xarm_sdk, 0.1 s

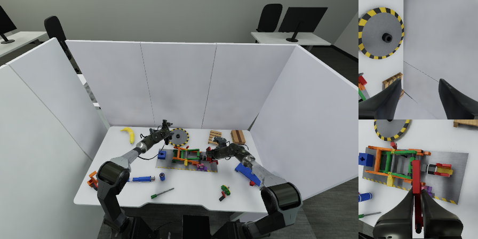R 352 -143 156, 32 40 -86, 16 -92 -37, 10. L 493 104 225, 76 -38 -52, 60 12 79, 56. Camera -95 19 944, 68 4 -73, 5 -100 0
right.set_servo_cartesian([352.5, -143.1, 155.5, -156.8, -20.8, 1.3])
right.set_gripper_position(83)
left.set_servo_cartesian([492.9, 103.8, 224.6, 123.3, 18.8, 75.5])
left.set_gripper_position(475)

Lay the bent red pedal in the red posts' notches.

right.set_servo_cartesian([328.8, -91.9, 186.4, -157.0, -33.2, 19.9])
right.set_gripper_position(0)
left.set_servo_cartesian([424.9, 107.4, 229.5, 113.2, 5.6, 71.7])
left.set_gripper_position(470)
